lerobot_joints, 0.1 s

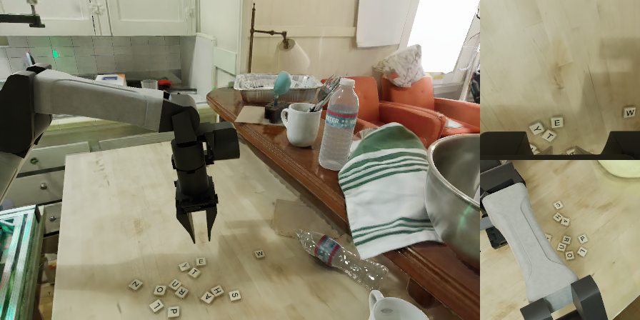R joints -14 126 113 -71 0 -86, 425 -152 69, 11 -3 -99, 95 -30 11, 27. Camera 282 -590 482, 40 79 -46, 90 -44 4
{"j1.pos": -14.1, "j2.pos": 125.6, "j3.pos": 113.4, "j4.pos": -71.4, "j5.pos": 0.0, "j6.pos": -86.3, "grip.pos": 36}

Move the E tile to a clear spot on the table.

{"j1.pos": -14.5, "j2.pos": 127.5, "j3.pos": 113.3, "j4.pos": -71.4, "j5.pos": -0.1, "j6.pos": -89.3, "grip.pos": 37}
